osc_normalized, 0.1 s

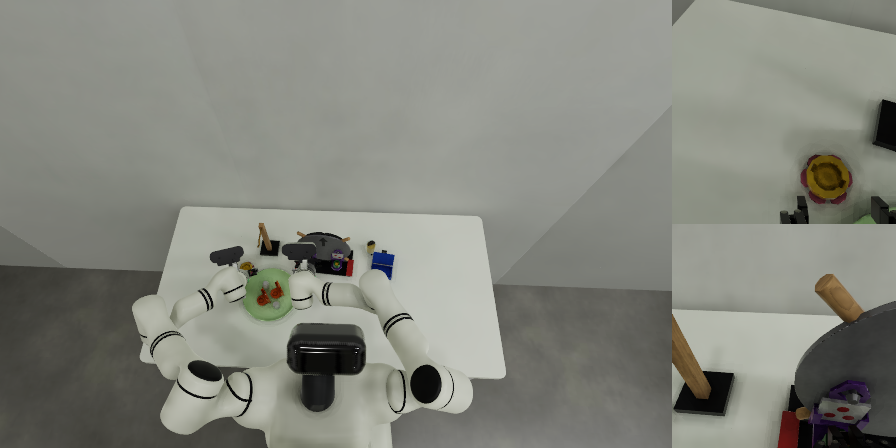R 458 54 110, 64 1 -77, 1 -100 0, 10. L 432 282 61, 48 12 -87, 26 -97 0, 55. Camera -86 -41 1330, 49 0 -87, -2 -100 -1

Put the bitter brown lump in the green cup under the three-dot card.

[0.002, -0.001, 0.004, 0.000, 0.000, 0.000, 0.90, 0.000, 0.000, 0.000, 0.000, 0.000, 0.000, -0.85]
